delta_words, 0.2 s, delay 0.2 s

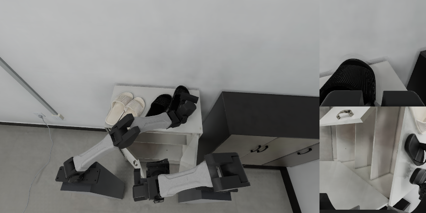R 53 818 171, -2 75 66, -4 -66 75, 49. L 182 842 537, 32 31 90, 94 5 -35, 3. Camera 908, 2 85 52, 100 -2 0

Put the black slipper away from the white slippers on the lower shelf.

R right 0 tipaway 0 close 1 L up 9 close 3
